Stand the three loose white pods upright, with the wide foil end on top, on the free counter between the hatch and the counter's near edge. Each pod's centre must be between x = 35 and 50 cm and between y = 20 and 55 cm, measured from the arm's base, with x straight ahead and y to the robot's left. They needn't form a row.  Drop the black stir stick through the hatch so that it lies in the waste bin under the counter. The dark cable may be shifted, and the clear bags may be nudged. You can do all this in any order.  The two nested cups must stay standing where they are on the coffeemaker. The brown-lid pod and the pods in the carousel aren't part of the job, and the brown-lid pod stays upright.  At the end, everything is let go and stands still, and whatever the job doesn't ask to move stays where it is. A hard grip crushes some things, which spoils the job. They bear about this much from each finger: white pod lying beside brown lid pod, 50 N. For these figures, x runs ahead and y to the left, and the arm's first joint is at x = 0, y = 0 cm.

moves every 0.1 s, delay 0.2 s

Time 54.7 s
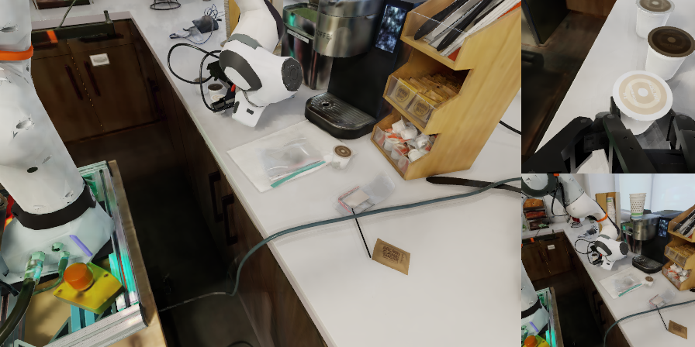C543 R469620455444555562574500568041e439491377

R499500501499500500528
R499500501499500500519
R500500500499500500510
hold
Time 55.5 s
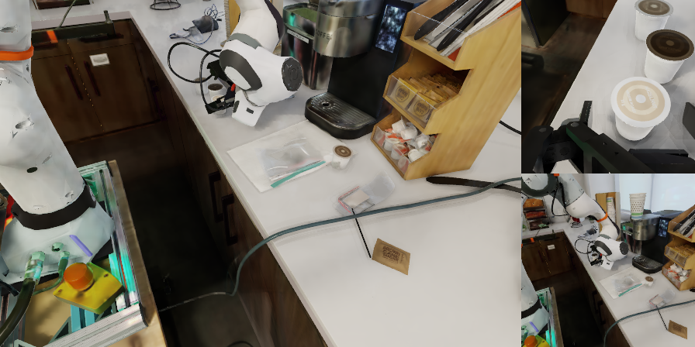C543 R469619456443554562574500568083e439491377

hold
R503494495
R506488492
R512474483499501499500
R516460475498501498500
R522445461496503497500
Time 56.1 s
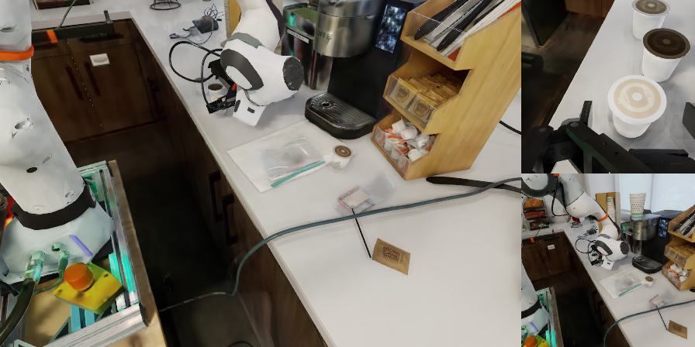C543 R471619456444555562574500567083e439490376

R525435451494505495500
R527438438491508493500
R525444429489510491500
R522458422487511491500
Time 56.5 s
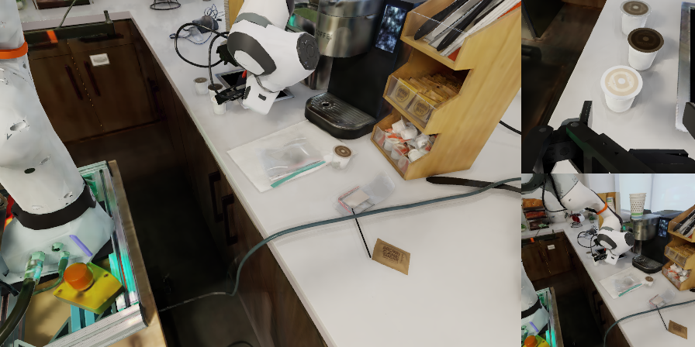C543 R481607447449560561577500564083e434486369

R522471419486512491500
R524483418485513491460
R526491419485513491460
R529496421485512491460
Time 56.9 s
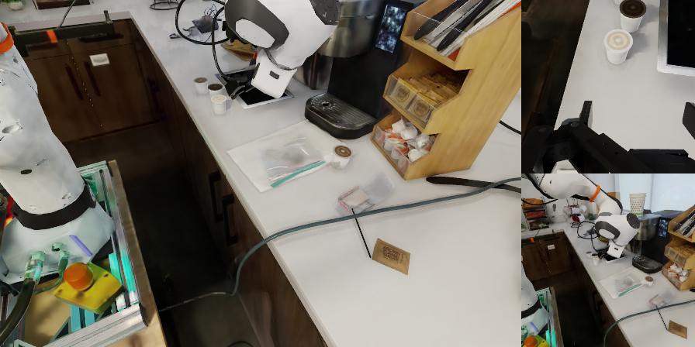C543 R493594425462573557584501555081e423480357

R531499422485512492467
R534500424484512493476
R537500426484512493486
R542500428484511494500
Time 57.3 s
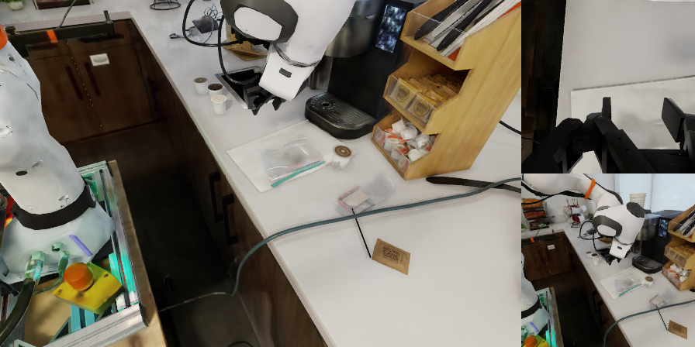C543 R506593401477585548590501543045e418478351

R546499430484511494500
R551501430483511496500
R554504430483511496500
R557508431482511498500
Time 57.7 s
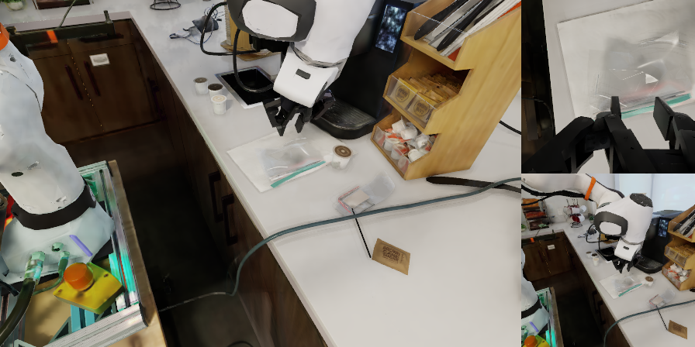C543 R519592379489593536595499531035e418478349

R559512431482511498500
R559516433481511499500
R558520434481510500500
R549527443483509500500
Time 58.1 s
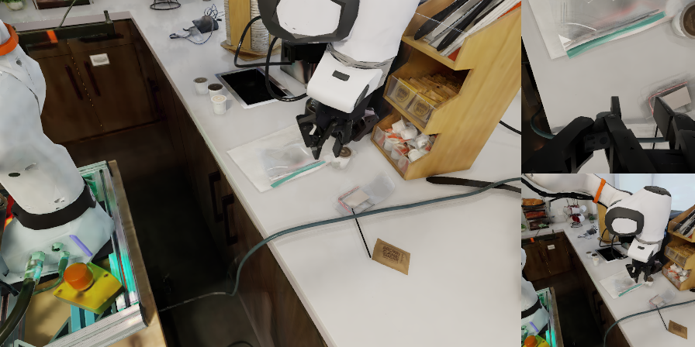C543 R535592358498598520598499518035e427481351

R541533452486507501500
R528534468490504501500
R518532480493502501500
R510520489495500501500
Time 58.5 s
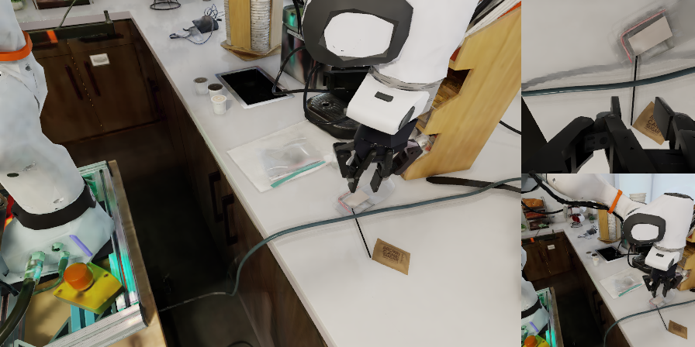C543 R549599343500600505600499507035e439486353

R506510493497499500500
R503501495
R502498496
R501498496
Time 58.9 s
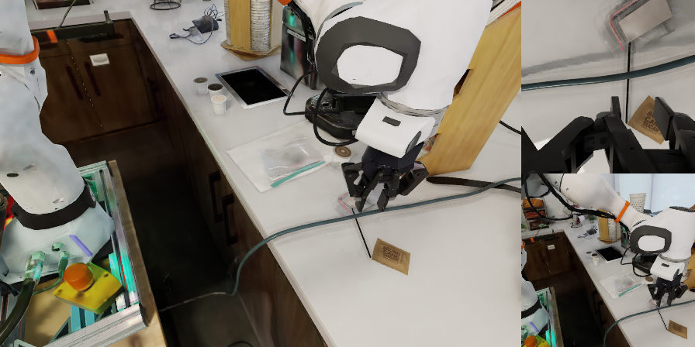C543 R552606340500600501600500505035e445489355

R500499496
R499499497
hold
hold
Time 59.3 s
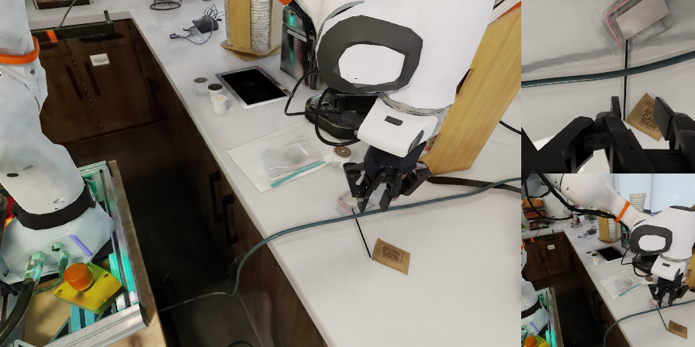C543 R553606339500600501600500505035e445489355

hold
hold
hold
hold
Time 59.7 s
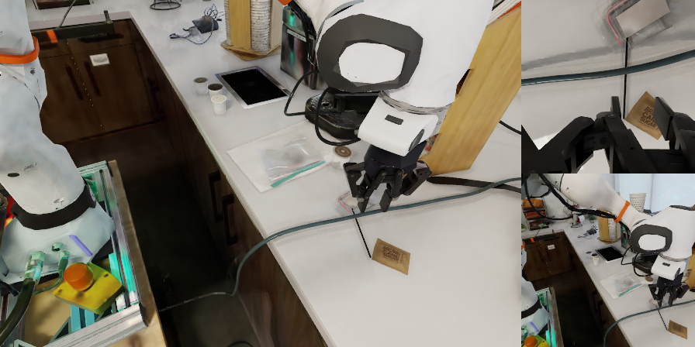C543 R553605339500600500600500506035e445489355

hold
hold
hold
hold
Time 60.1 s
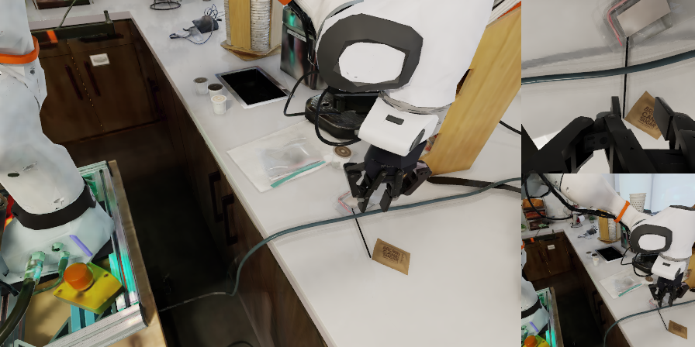C543 R553605339500600500600500507035e445489355

R498508500500500501495
R497515499500500501494
R497527499
R497537498
R499539499
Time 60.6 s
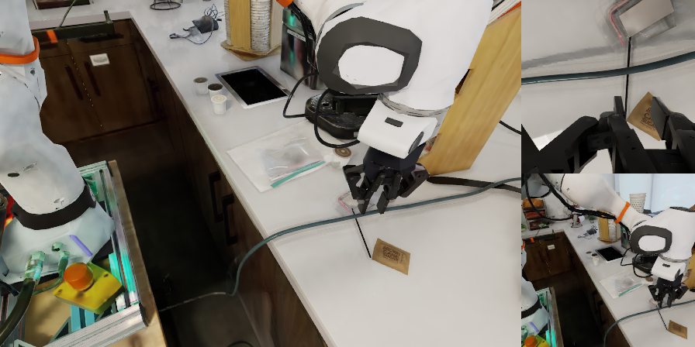C543 R552607338499600499600501507030e446490356

R500537501
R502529502
R503521504503501498500
R504514505503501498500
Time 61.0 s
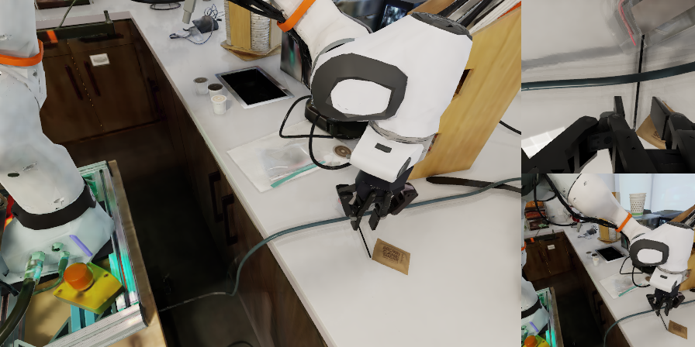C543 R551617337498600497600502507030e450492357

R503511505503501498500
R503508505503501498500
R503508505503501498500
R502507505503501498500
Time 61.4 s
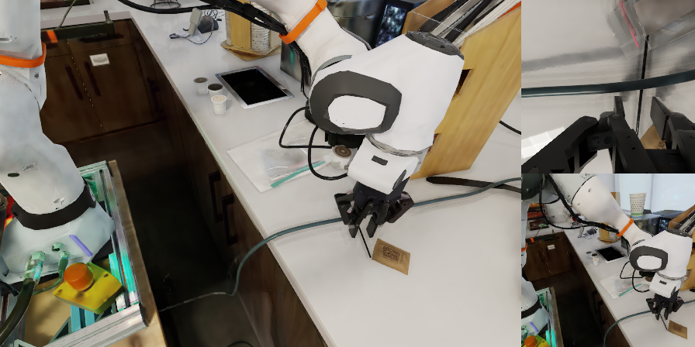C543 R551622337498600497600502508030e452494358

R502508505503501498500
R502508505504501498500
R502508505504501498500
R502508505503501498500
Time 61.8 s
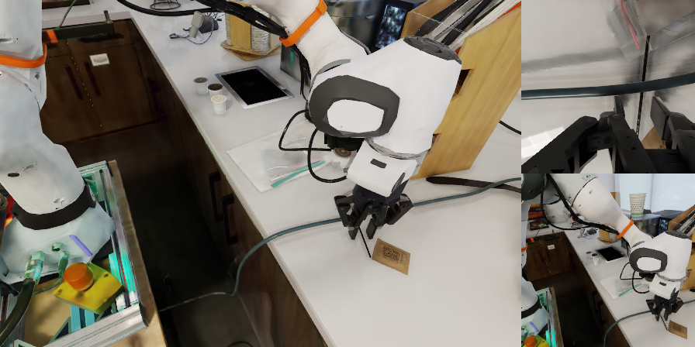C543 R551623337498600497600502508030e453495358

R502509505503501498500
R502509505503501499500
R501509505503501499500
R501509505503502499470
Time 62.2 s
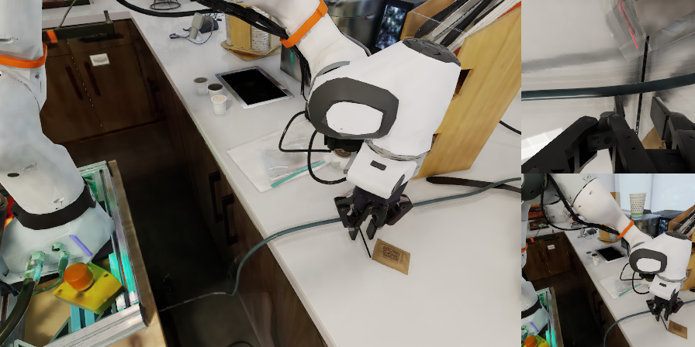C543 R551623337499600498600501508030e453495358

R501509505503502499470
R500509505503502499474
R498509504502501500483
R497506503502501501493
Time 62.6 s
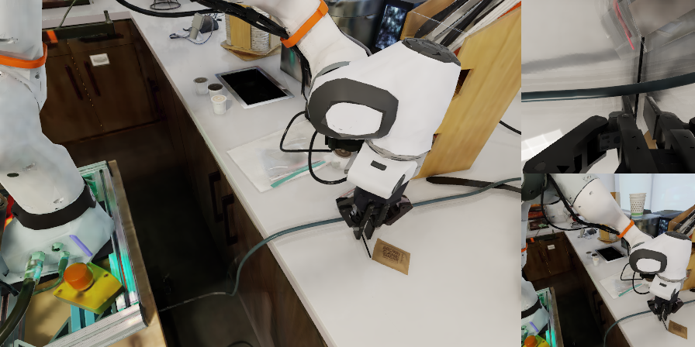C543 R552623337500600498600500508011e453495358

R497506503
R497506503
R497506503
R497506503
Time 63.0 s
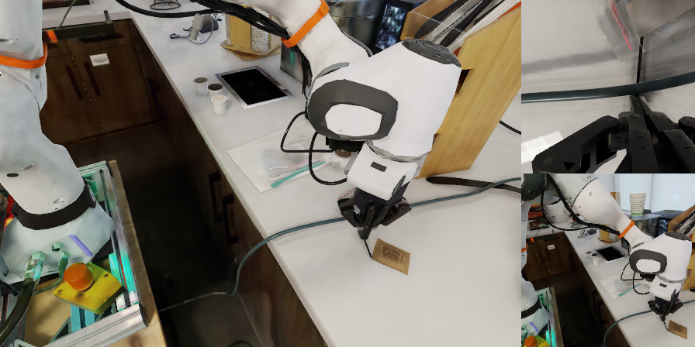C543 R552623337501600499600499507001e453495358

R497506503
R497506503
R497506503
R497503503498500501498
R497500502495500501498
R497495500490499501498
R496490498485498500498
R495486487482493499498
R493483476481489498498
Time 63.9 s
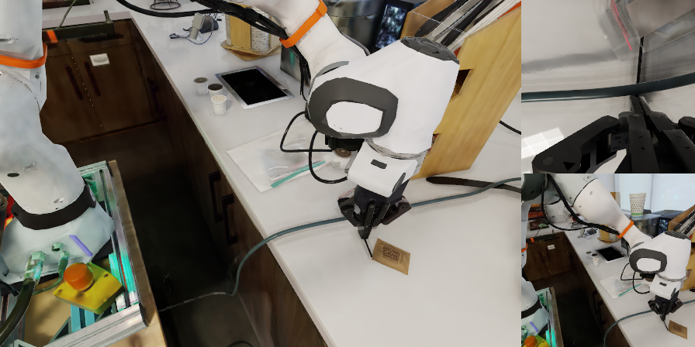C543 R553623337500600495600500509001e453495358

R490476463486483498498
R488470454491480498498
R487447471496484498498
R487426491499490498498
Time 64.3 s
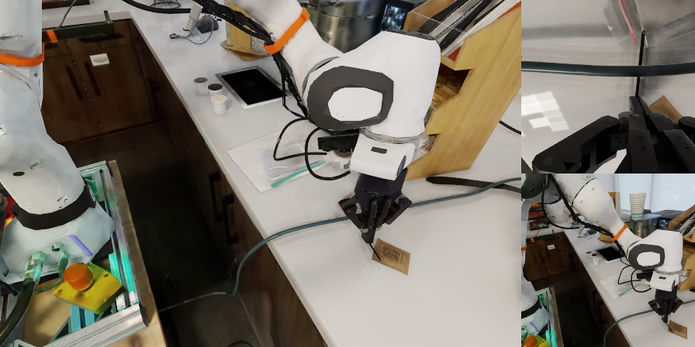C543 R553620331503598479598501522001e451494361

R478424526502495499498
R465432553504497500498
R450451569504499501498
R441468575504501501498
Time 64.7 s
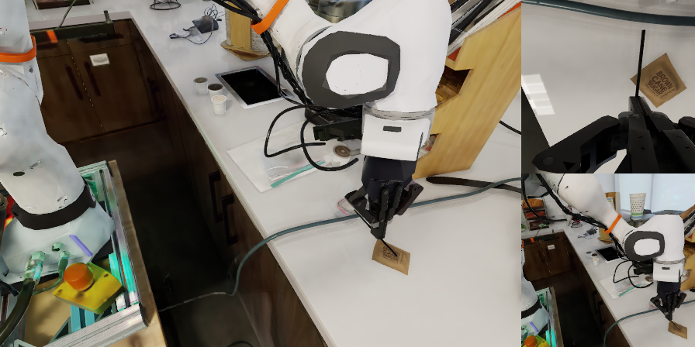C543 R552605328507597478595501532001e442488357

R436481574503501501498
R435486572503502501498
R436488570503502500498
R439488569503502500498
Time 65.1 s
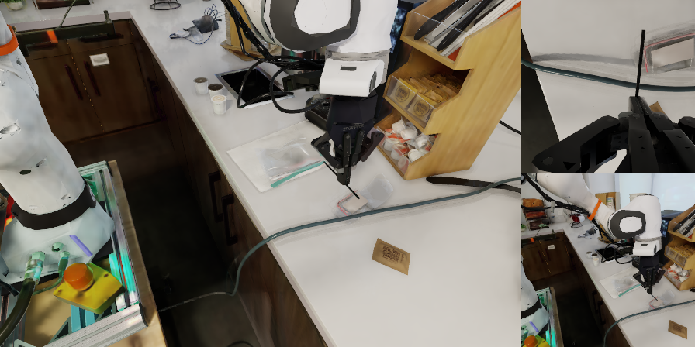C543 R538597350506598482594501534001e427481353

R442488569
R445488570502502500498
R451489571
R455490572502502500498
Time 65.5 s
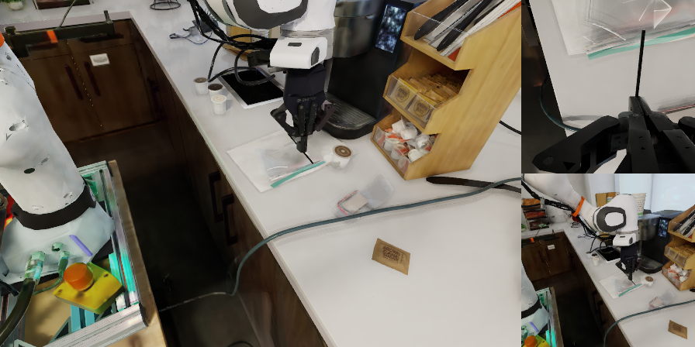C543 R521597373504599486594501534001e417478351

R461491575503503500498
R465491577503503501498
R472492579503503501498
R478492581503504502498
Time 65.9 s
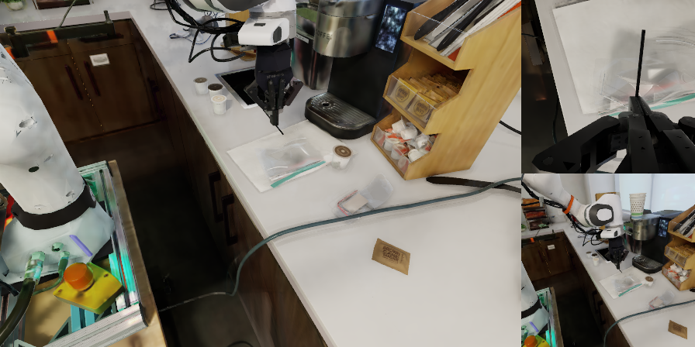C543 R509596397505599488594500535001e413478352

R487493584502504502498
R494495586502504502498
R500497588501504502498
R503499589501504503498
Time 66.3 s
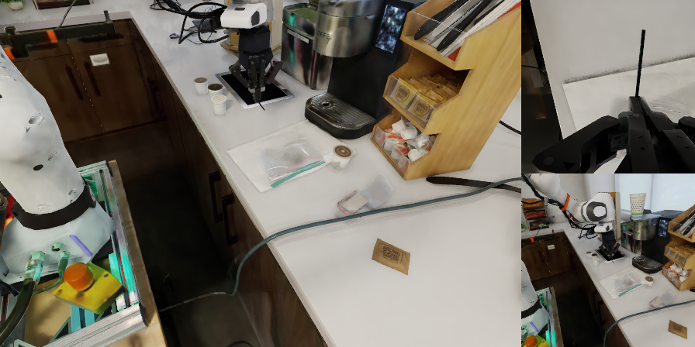C543 R500595421504600493593498535001e414478357

R506500590501504503498
R508500591501503503498
R509501592500503502498
R510502593500503502498
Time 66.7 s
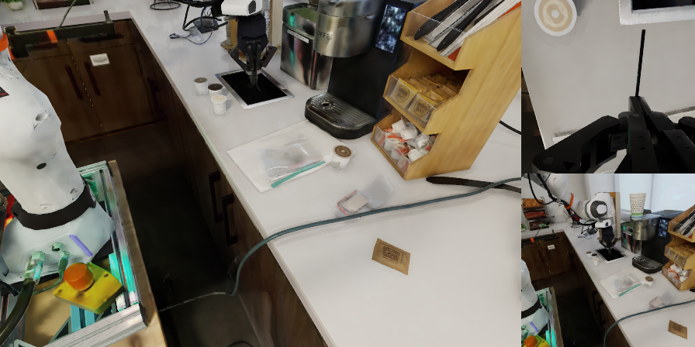C543 R497595447503600496594498535001e421482369

R509505593501504502498
R509509594501504503498
R506520588501504503498
R504529583501504502498
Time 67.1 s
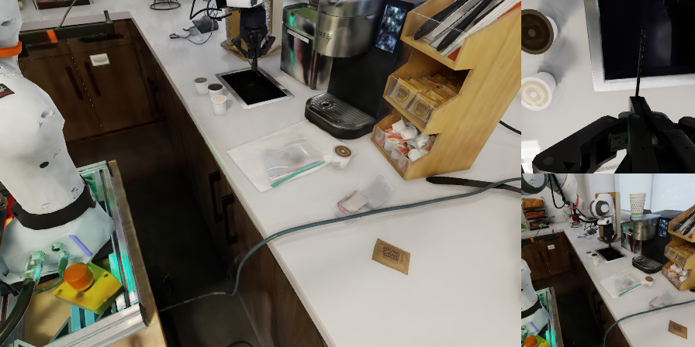C543 R497597473502600498593499536001e428489384

R501538566501503502498
R499543551500503501498
R500537535500503501498
R502528526501503500498
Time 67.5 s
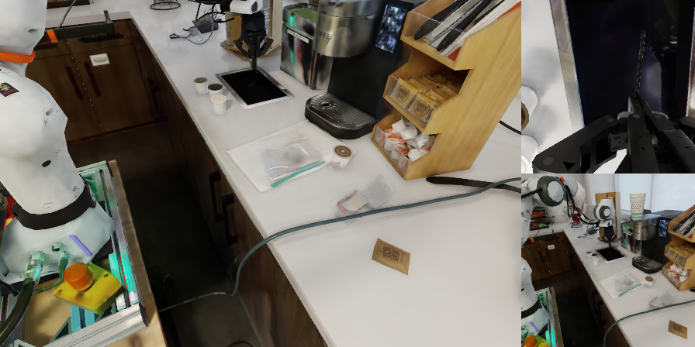C543 R496607494500600500594500535001e435501399

R504512518501504499498
R504500513501504499498
R503492511501503499498
R502490509501503499498
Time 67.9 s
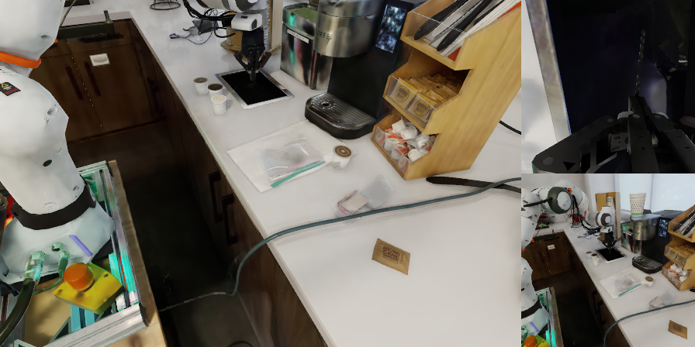C543 R495619499499600499594502535001e437509405

R501491508501503499498
R500492507
R500494505
R500496503
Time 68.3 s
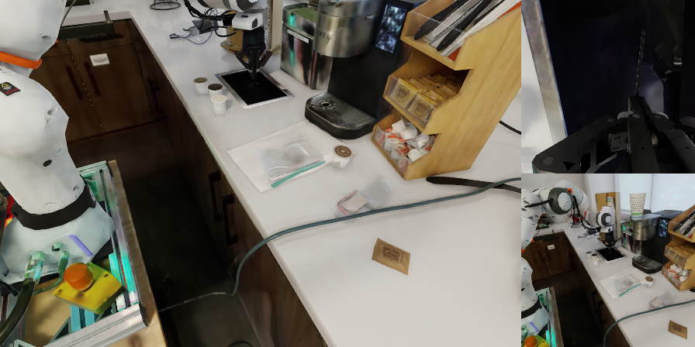C543 R496618501499600500594501534001e437510405

hold
R501500498
R501501497
R501501498
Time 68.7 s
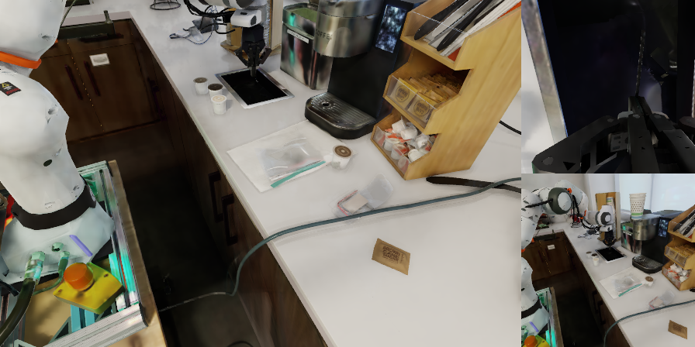C543 R495616502500600501595500532001e437510406

hold
hold
hold
hold
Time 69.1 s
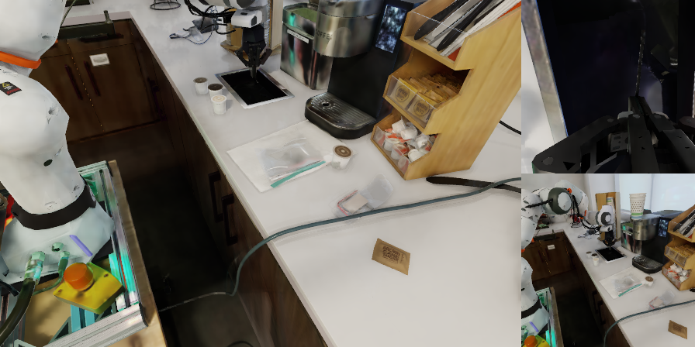C543 R496616502500600500595500532001e437510406

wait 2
R500500500500500500540
R500499500500500500540
R500500500500500500540
R500500500500500500540
R500495499500500500540
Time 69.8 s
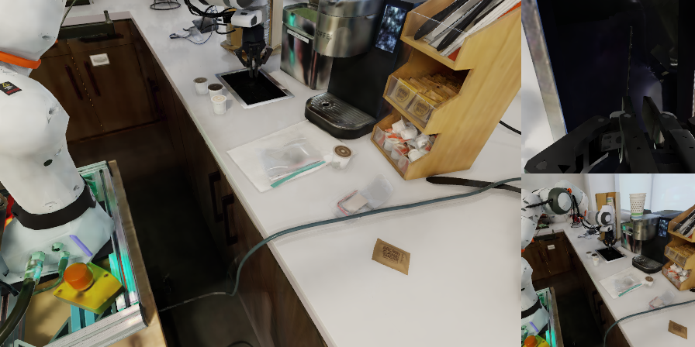C543 R496616502500600500595500532018e437510406

R500490499500500500540
R499481498500500500540
R497473497500499500532
R494462493500499500523
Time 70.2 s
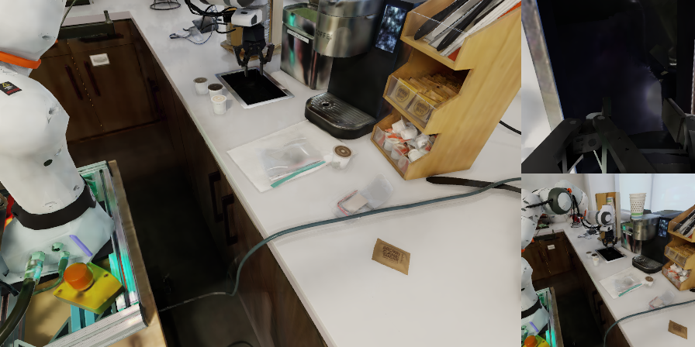C543 R496616502500600500595500532054e437510406

R491454490500499500514
R488449486500500500505
R486448483
R486457482
